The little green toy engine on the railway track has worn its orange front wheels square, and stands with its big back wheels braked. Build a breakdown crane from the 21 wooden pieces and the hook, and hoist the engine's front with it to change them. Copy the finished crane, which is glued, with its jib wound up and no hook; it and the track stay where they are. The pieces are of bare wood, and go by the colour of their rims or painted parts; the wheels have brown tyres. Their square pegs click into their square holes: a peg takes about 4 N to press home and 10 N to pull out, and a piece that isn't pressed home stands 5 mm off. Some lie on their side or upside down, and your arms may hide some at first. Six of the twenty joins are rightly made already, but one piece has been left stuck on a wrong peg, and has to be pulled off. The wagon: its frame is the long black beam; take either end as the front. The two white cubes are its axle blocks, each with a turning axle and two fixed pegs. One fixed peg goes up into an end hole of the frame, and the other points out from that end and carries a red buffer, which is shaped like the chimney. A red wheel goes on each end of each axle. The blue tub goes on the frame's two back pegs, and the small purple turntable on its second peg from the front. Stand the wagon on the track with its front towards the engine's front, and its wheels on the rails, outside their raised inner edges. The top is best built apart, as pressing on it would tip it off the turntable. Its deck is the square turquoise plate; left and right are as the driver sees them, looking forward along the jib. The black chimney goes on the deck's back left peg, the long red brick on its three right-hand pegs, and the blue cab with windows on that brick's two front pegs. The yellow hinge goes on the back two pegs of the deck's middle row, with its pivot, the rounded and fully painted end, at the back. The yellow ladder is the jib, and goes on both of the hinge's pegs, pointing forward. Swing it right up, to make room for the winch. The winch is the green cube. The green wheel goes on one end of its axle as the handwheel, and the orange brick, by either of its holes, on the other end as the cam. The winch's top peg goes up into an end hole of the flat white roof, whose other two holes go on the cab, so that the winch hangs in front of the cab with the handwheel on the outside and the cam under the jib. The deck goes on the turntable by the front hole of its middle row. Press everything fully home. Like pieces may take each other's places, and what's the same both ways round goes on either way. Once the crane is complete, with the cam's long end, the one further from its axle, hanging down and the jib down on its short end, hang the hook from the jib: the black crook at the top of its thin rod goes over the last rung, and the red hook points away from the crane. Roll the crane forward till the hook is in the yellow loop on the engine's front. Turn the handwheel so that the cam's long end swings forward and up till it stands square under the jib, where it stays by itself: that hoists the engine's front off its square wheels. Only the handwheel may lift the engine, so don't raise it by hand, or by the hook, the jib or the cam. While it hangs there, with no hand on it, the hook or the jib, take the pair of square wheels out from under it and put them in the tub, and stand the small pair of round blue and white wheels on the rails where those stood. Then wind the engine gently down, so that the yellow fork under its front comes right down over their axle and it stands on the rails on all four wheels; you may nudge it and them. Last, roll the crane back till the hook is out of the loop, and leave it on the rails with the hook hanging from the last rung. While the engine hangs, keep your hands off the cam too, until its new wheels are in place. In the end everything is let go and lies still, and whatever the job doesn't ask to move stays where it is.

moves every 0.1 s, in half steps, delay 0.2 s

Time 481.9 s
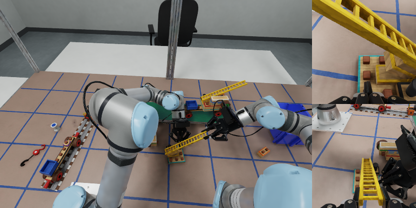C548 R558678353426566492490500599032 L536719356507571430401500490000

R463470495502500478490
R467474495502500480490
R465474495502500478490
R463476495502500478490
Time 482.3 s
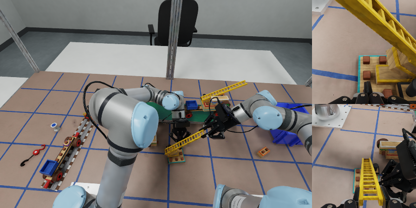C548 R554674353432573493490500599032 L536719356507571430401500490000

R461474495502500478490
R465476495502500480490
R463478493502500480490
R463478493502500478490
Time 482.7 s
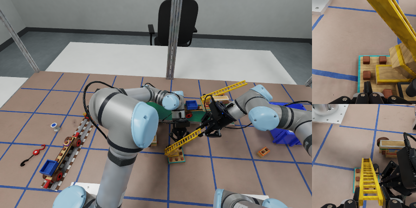C548 R550671352439579493490500599032 L536719356507571430401500490000

R461478493502500478490
R463480495502500478490
R461482495502500478490
R459482496502500478490
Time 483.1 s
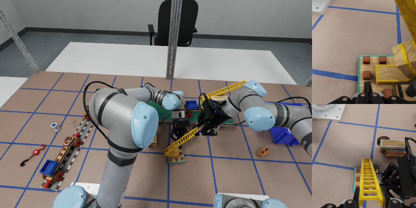C548 R546668352446584494490500599032 L536719356507571430401500490000

R459482496502500478490
R461484495502500480490
R459484496502500480490
R459486496502500478490
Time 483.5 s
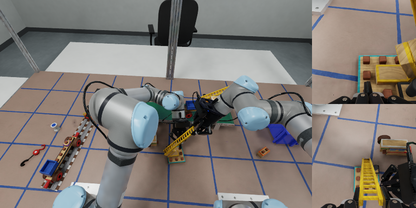C548 R541666351454589495490500599032 L536719356507571430401500490000

R457486496502500478490
R459488496502500478490
R459488496502500478490
R457490496502500478490
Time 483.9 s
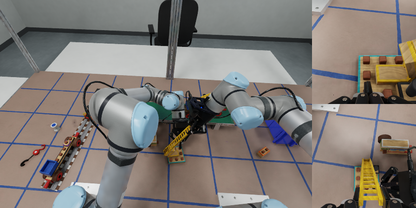C548 R536664351462593496490500599032 L536719356507571430401500490000

R457490494504500478490
R459492496502500480490
R459492496502500478490
R457494496502500478490
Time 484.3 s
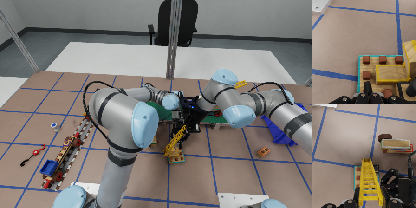C548 R532663350471596497490500599032 L536719356507571430401500490000

R455494496502500478490
R459496496502500478490
R457496496502500478490
R457498494502500478490
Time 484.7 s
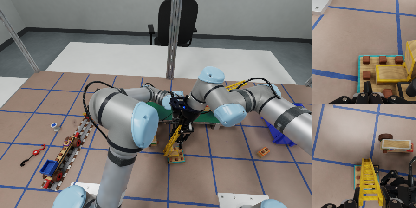C548 R526662350480598498490500599032 L536719356507571430401500490000

R461498495502500480490
R465500495502500482490
R470500497503500484490
R478500498501500488516
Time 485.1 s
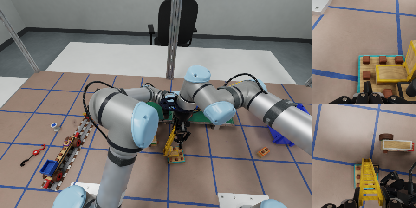C548 R522661349489599499490500599032 L536719356507571430401500490000

R486500497501500492516
R492500499500500496516
R496502498500500498516
R498502500500500498516
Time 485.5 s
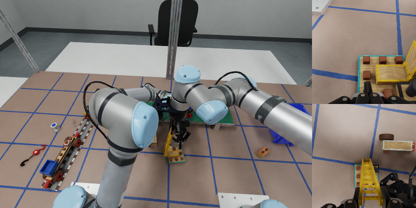C548 R519661349494600499490500599032 L536719356507571430401500489000

hold
hold
hold
hold
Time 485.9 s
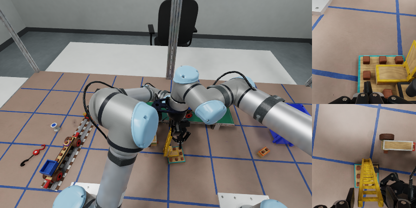C548 R518661349495600499490500599048 L536719356507571430401500489000

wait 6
R502498500 L500494500
R502496500 L500488500
R502488500 L499482510
R502480500 L498474518
R502478502 L498474524
R502474502 L497470530
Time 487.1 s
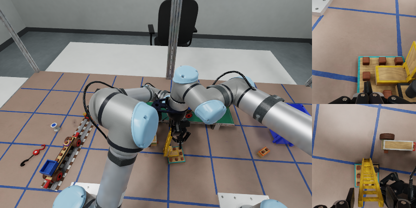C548 R518661349495600499489500599048 L536719356507571430401499490000

R502472502 L497468534
R502474502 L497472532
R502468502500500500525 L497470532500500500540
R504462502500500500525 L497468534500500500540
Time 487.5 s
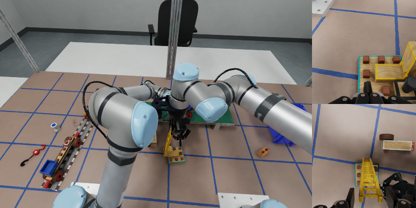C548 R518658348495600499489500599048 L536716359507571430401499490000

R504462502500500500525 L497470530500500500540
R504470502500500502525 L496478524500500500540
R502480502500500502518 L498484518500500500540
R502488502 L497490512500500500540
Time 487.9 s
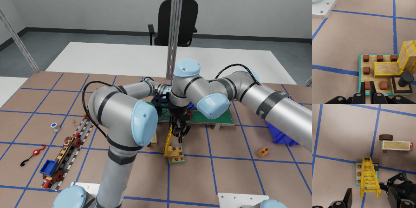C548 R518655348495600499489500599061 L536713362507571430401499490016

R502494504 L499494508502500500535
R502496504 L499496506502500500532
R502498504 L498496504502500500526
L498496504502500500515
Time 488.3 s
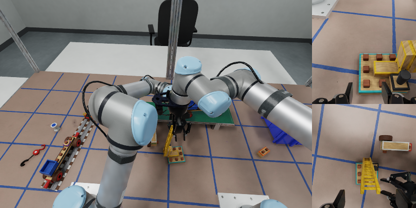C548 R518653348495600499489500599072 L535711364507571429401499490052

L500496504
L500496502
hold
hold
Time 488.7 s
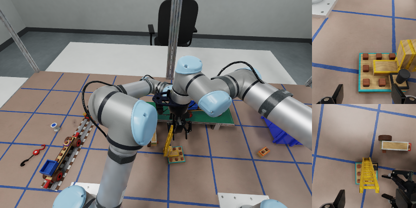C548 R519653349494600499489500599072 L535711364507571430401499490072

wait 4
L484496503502500498500
L443478511510502497500
L383458517522504494500
L319440516536506495500
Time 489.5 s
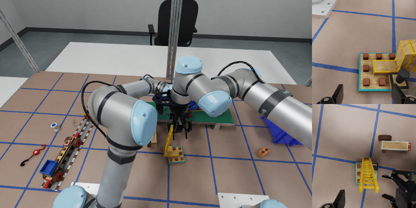C548 R519653349494600499489500599072 L535711365507572430401500490072

L266430509546506496500
L305444502540506496500
L290450487542506500500
L293462473543506504500
